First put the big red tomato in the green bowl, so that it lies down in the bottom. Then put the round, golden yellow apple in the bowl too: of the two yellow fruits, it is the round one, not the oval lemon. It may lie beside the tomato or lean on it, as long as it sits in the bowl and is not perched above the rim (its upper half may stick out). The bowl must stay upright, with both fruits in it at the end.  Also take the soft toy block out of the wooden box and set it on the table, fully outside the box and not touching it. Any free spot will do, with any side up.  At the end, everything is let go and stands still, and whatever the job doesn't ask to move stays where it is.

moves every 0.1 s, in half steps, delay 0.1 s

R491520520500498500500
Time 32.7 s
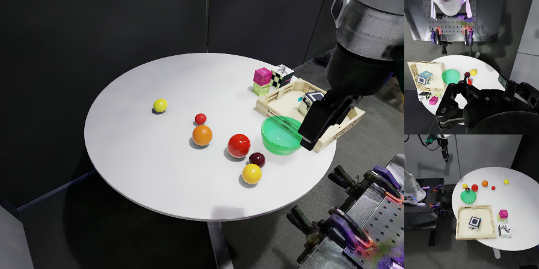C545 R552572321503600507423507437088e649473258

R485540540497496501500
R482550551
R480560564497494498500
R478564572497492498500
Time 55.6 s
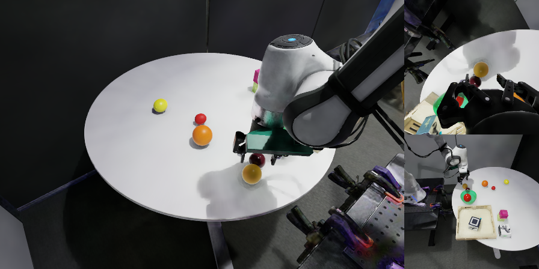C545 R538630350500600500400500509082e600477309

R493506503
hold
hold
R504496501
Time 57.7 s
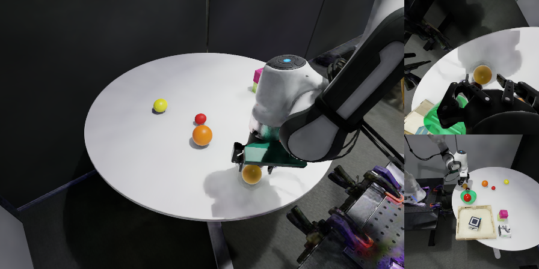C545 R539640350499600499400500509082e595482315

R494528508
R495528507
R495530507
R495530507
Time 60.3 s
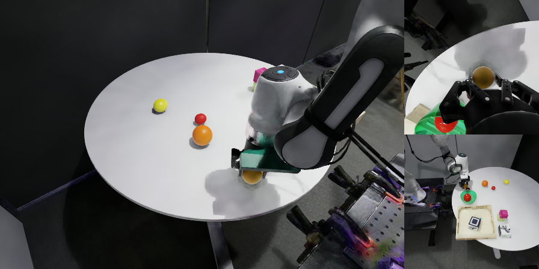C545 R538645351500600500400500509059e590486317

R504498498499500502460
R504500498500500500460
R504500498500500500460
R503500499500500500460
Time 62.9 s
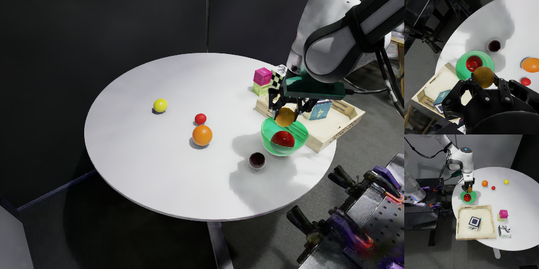C545 R565616385499600502401498510055e614473311

R514514543494500498490
R512514542
R510514536
R506512531
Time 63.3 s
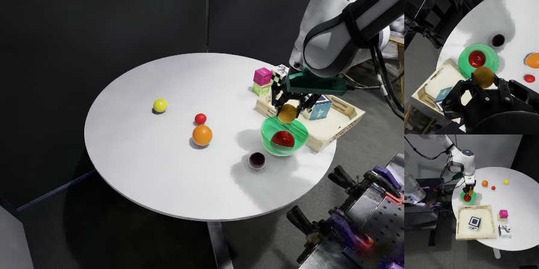C545 R568617389499600502401499510055e614474313

R505512528
R504510527
R504510527
R505510525
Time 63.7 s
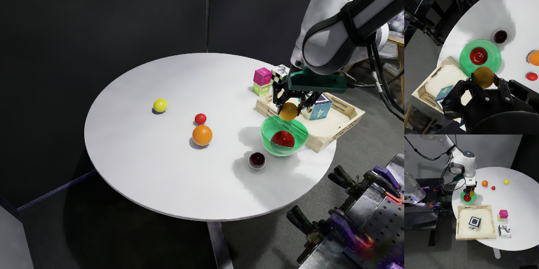C545 R569617392499600502401499510055e613474315

R503510521
R499510516
R495510514
R495510511
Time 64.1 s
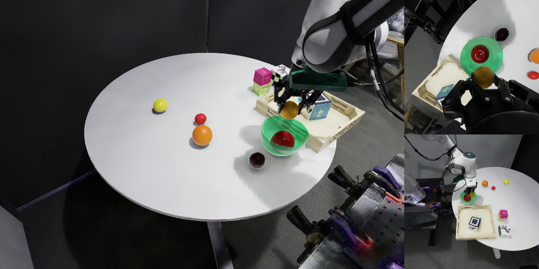C545 R570618393499600501401499510055e613475316

R495508511
R495506507
R498504503
hold
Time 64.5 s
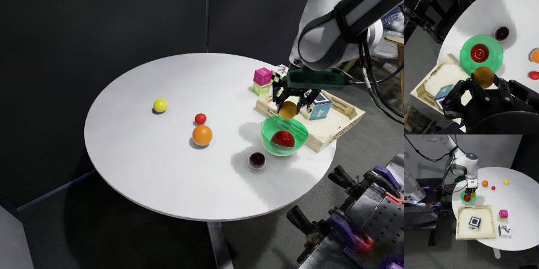C545 R570619395499600499401499510055e612476317

hold
R499498497
R499496497
R499496497
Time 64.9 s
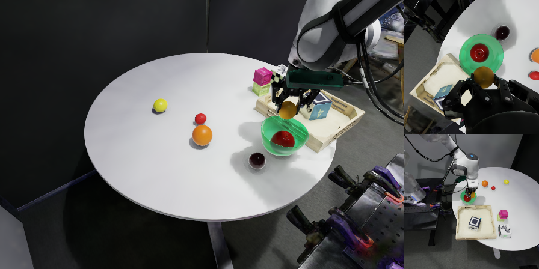C545 R570619395500600499400500510055e612476318

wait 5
R499512497
R498530496
R498542496
R497552498
R496548502
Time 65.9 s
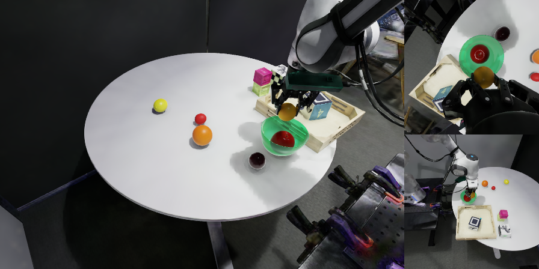C545 R570622394500600498400500510055e611477319

R495544504
R494538505
R494534505
R494528505
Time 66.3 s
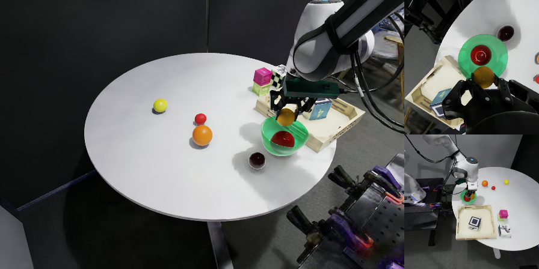C545 R570626394500600498400500510055e610479321

R494528508
R494530508
R494532508
R493528507
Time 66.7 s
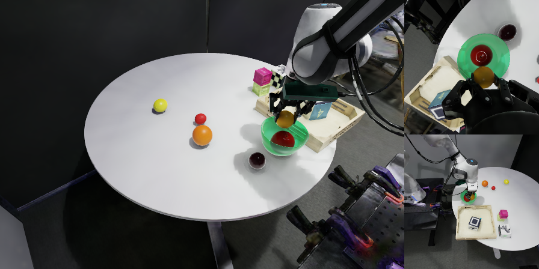C545 R570628393500600498400500510055e609479323

R493522507
R493516507
R492514509
R492512509
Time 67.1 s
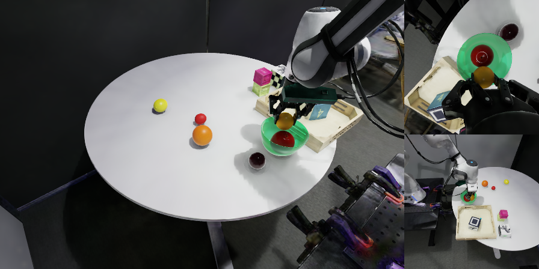C545 R570630394500600499400500510055e608480324

R493512507
R495510504
R496506502
hold
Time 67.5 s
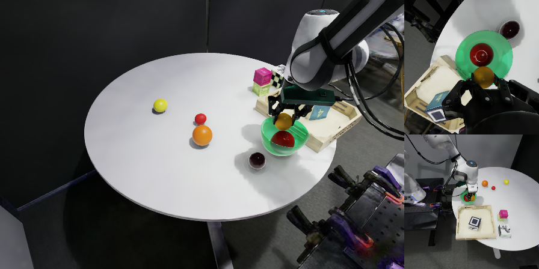C545 R569631394500600500400500510055e608481325

hold
hold
hold
hold
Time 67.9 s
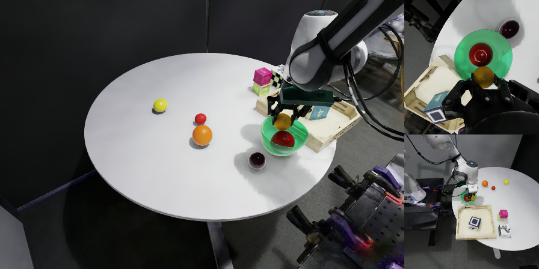C545 R569631394499600500400499510055e607481325

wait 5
R503498499500500500514
R503498499500500500512
R501498498500500500512
R501498498500500500505
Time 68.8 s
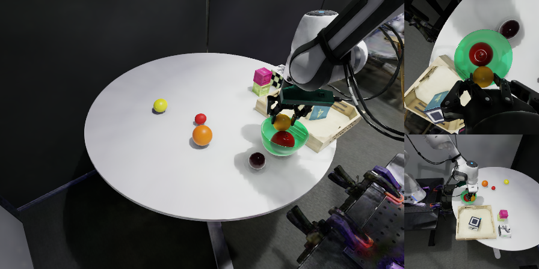C545 R569631395499600500400499510067e607481325

hold
hold
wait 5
R506470502
R511442505
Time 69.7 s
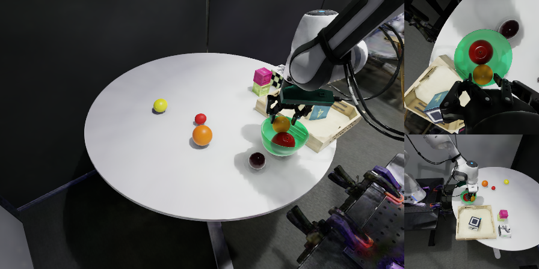C545 R569631395499600500401499510067e608480324

R526428518498496499500
R541426525498492499500
R559446541498486499500
R570466553499482497500
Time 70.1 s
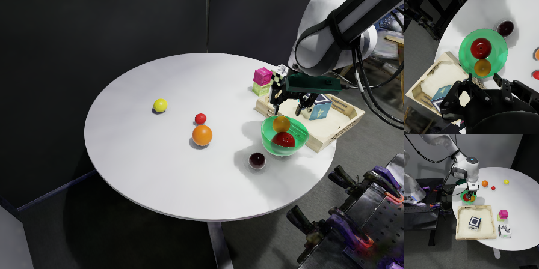C545 R573621398498600500400498508067e612478321

R566486549499482497500
R565500554498480496522
R564506558497478498522
R564510563497478498519
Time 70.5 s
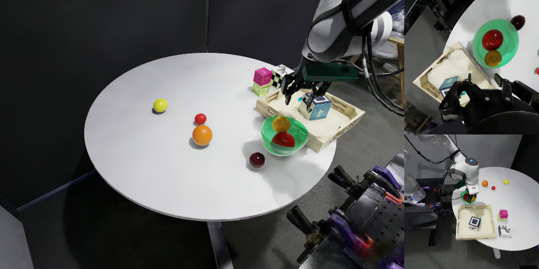C545 R583618405498600501400498501080e616477321

R568518571497478498509
R569524573497476498500
R565526571497476498500
R566528574497476498500
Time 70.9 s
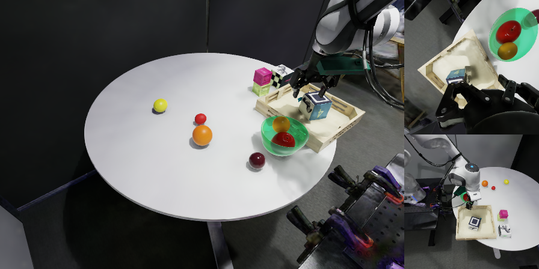C545 R594618414499600501400499490089e618478325

R564528573497478498500
R561528571497478498500
R543526554496484499500
R535524548496486499500
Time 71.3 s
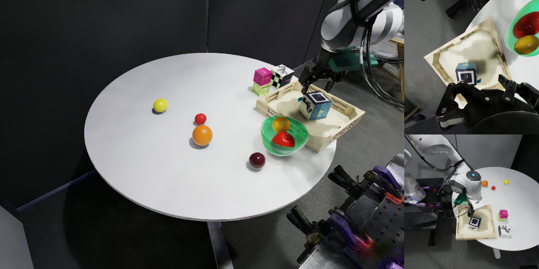C545 R604620423499600501402499482089e620481331

R530522542496488499500
R526522540497490501500
R524520536497490501500
R522520532497492501500
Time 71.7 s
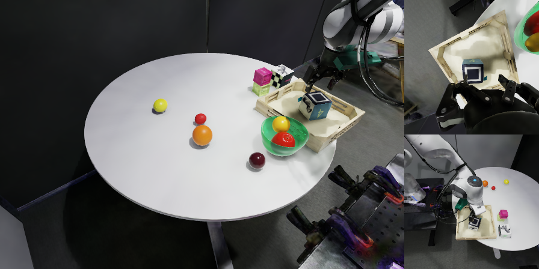C545 R609621427499600501402499478089e622484334

R517518528496492499500
R514518526496494499500
R512518525496494499500
R513518523498494499500
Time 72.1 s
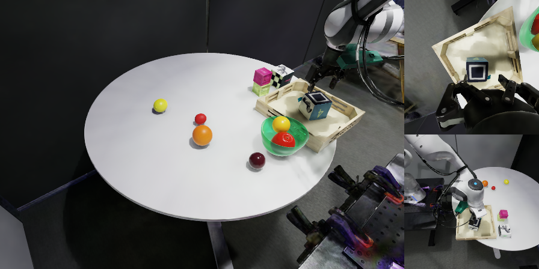C545 R611622430499600501403499476089e623485336

R513518523498494499500
R511516520498494499500
R508514517
R505514513
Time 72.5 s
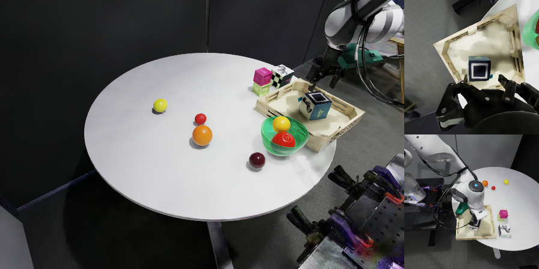C545 R612622431499600501403499475089e623486337

R504514512
R502514511
R503512509
R503510507
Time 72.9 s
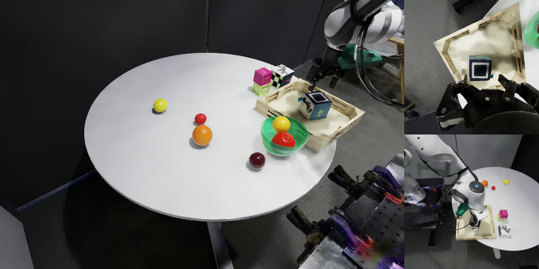C545 R613623432499600501404500474089e623487338

R501504503
R499500502
R496498499
R497496498
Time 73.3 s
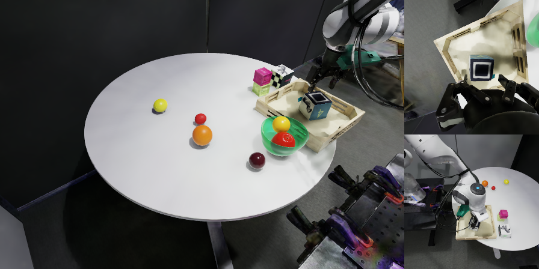C545 R613624433500600500404500473089e623488339

R498498496
hold
hold
hold
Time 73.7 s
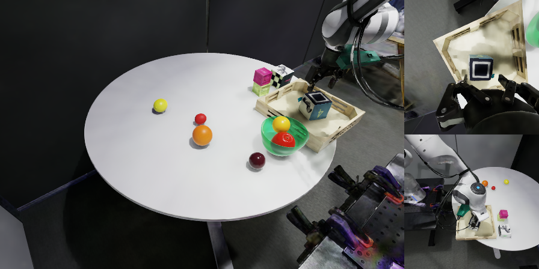C545 R613624433500600500404500473089e622488339

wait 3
R502516497
R503534495
R505548496
R504554501
R504546505
R503540507
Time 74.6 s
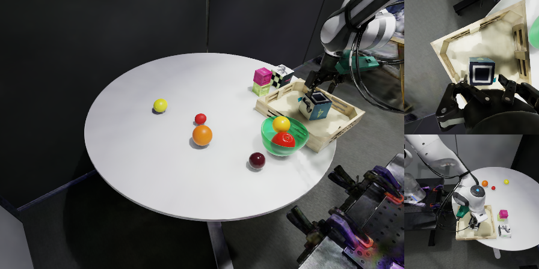C545 R613630431500600498404499474089e622490341

R502534508
R500528510
R500524510
R499524509
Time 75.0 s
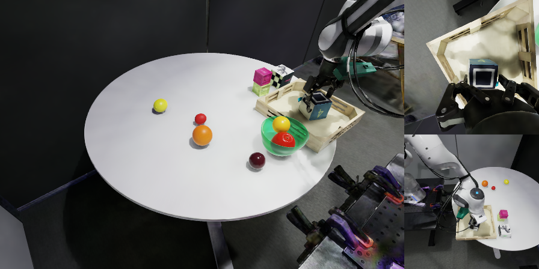C545 R614634430500600498404500474089e622492343

R499524509
R499526509
R499522509
R498518511
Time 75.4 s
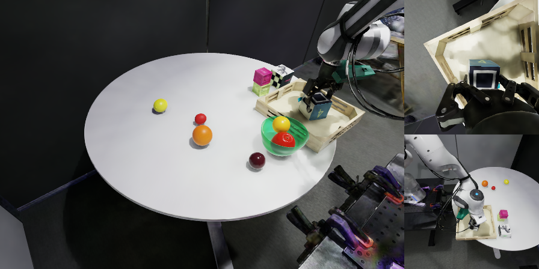C545 R614636430500600498403500474089e621493344

R498512511
R498508511
R497508512
R497508512
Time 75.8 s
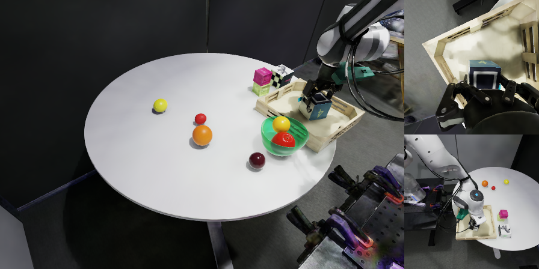C545 R614637430500600499404500474089e621493344

R497508508
R498506506
R498504503
hold
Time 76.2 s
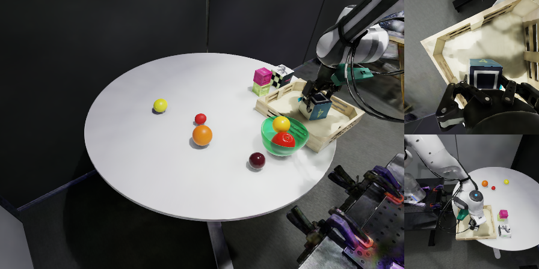C545 R614638431500600500404500473089e621494345

hold
hold
hold
hold
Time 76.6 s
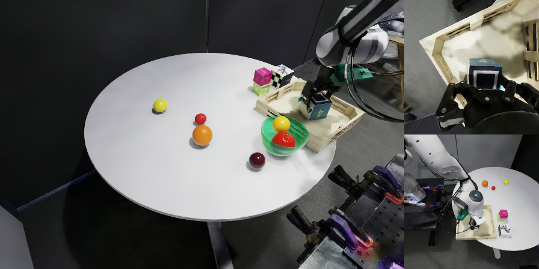C545 R613638431500600500404500473089e621494345

hold
hold
hold
R500500500497500501460
R500500500497500501460
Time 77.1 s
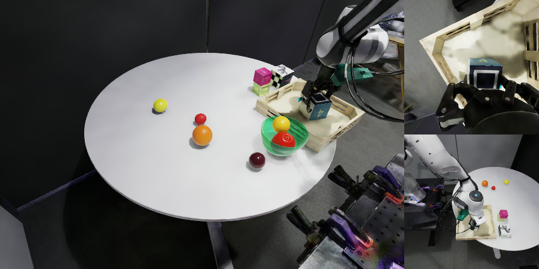C545 R613638432499600500404500473086e622494345

R501500498497500501460
R501500496497500501460
R501502496497500501460
R501502496498500499460
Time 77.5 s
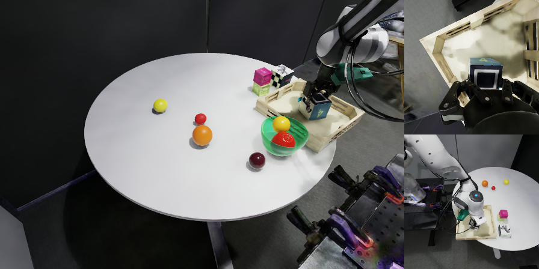C545 R613638432499600500404499473072e622494345

R499500497498500499460
hold
hold
hold
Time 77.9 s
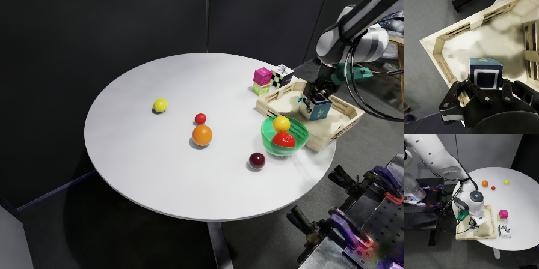C545 R613638431499600499404499473072e622494345

hold
R498466499
R496430499
R481404496
R467388492
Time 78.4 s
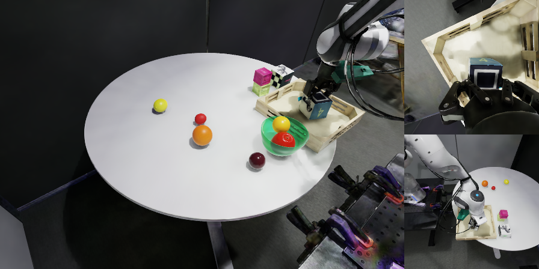C545 R613633432499600499404499473072e622492343

R445402482
R429422473
R438448470
R435468468
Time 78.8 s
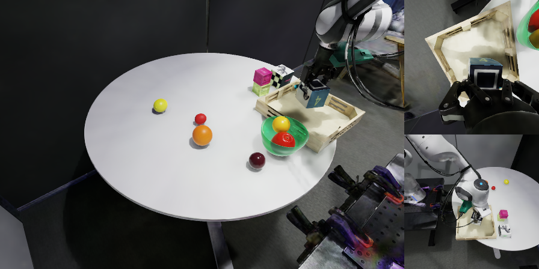C545 R602621431498600499404498472072e620487338

R433478467
R429480466
R422480466
R419478466
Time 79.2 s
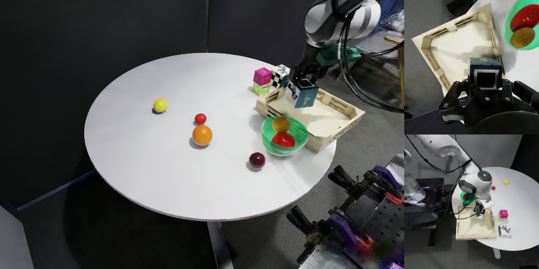C545 R589620428498600498404497472072e616486335

R419476469
R420476472502504497490
R420474475503504495490
R421474478503504495490
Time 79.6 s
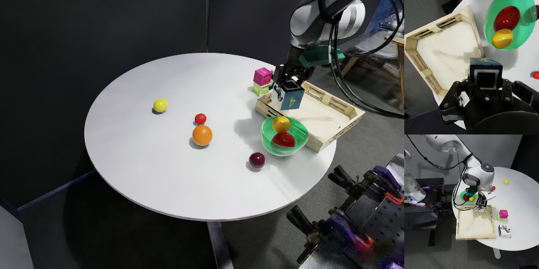C545 R575619423498600498404497472072e612486333

R420476479503504495490
R419476481
R418478483
R418484485
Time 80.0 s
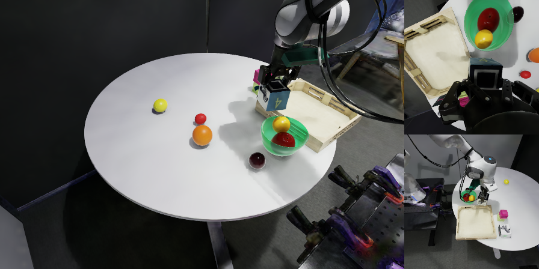C545 R561616419498600498404497473072e607486332

R417490487
R425496490
R431516494
R436532495
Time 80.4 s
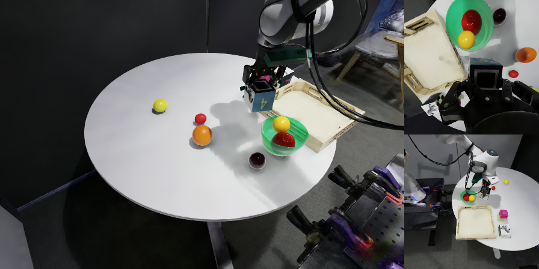C545 R547615416498600498404497473072e603487331

R451558501
R465574505
R479570513505502496490
R489566517506502499490
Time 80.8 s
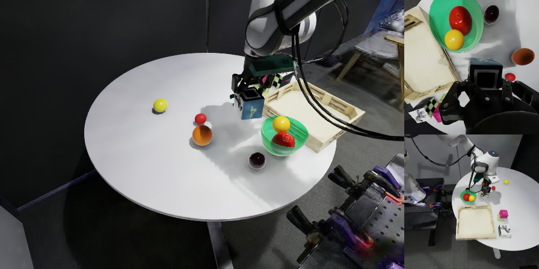C545 R541624413499600497404498473072e599492334

R494556520507502500490
R495544518507502500490
R496536517507502500490
R496528517507502500490
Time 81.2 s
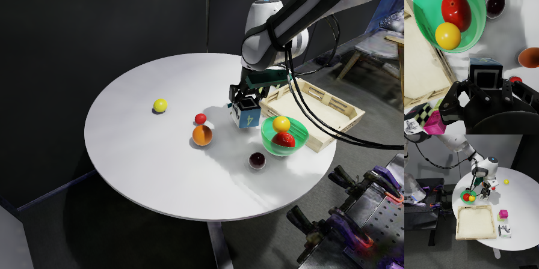C545 R541633413499600496404498473072e596497337

R497522515507502500490
R497518515508502498490
R497518515508502498490
R497518515508502498490
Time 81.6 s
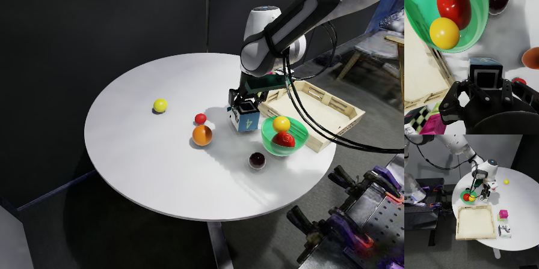C545 R541636414499600497404498473072e595499339

R498518513507502500490
R498512513506502499490
R498506513506502499490
R497500515507502500490
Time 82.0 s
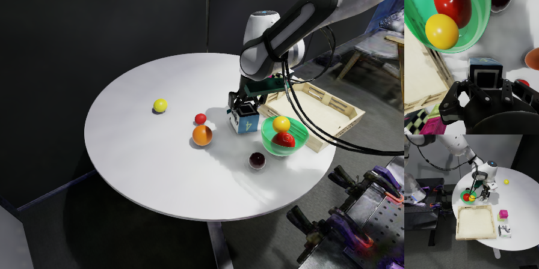C545 R541639414499600497404498473072e595500340

R498498513507502500490
R498498513507502500490
R500498510
R501500506
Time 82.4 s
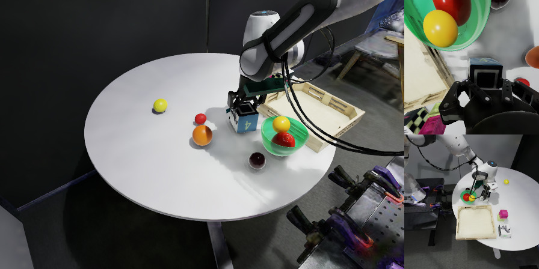C545 R540638415499600499404498473072e595500340

hold
hold
hold
hold
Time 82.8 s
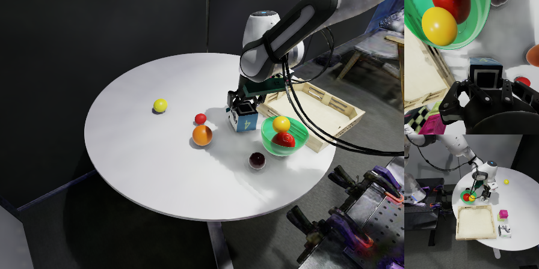C545 R540639415499600500404499474072e595500340

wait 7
R501498498500500500517
R501496498500500500517
R501496498500500500517
R501496498500500500510
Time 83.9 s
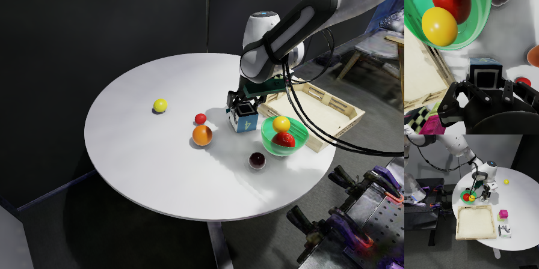C545 R540639415499600500404499474088e595500340

hold
hold
hold
hold
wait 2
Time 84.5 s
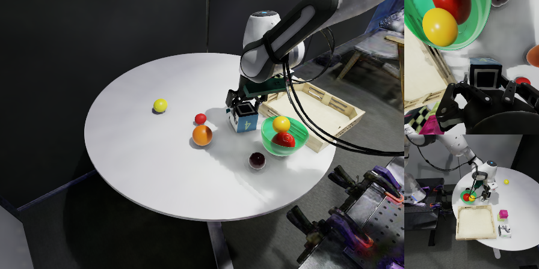C545 R540638415499600500404499473089e595500339

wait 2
R499464502
R499424502
R500382500
R503352495
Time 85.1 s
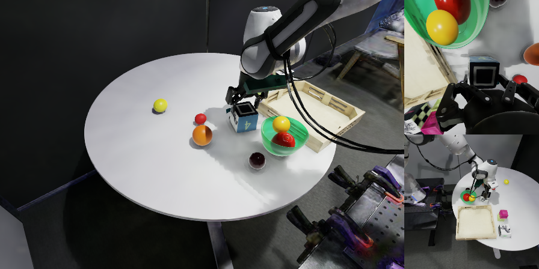C545 R540631417498600501404499473089e596496337

R507386490
R509432487
R507480486
R506506487494500498500
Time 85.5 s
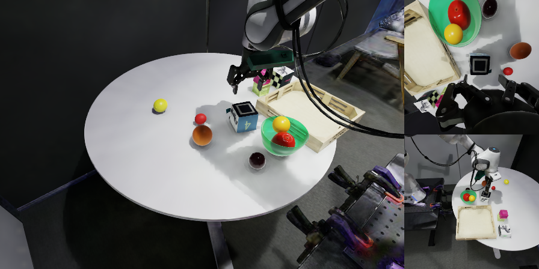C545 R540615417498600502404499473089e600490332

R504514491494500498500
R499508497
R496504502
R494500505
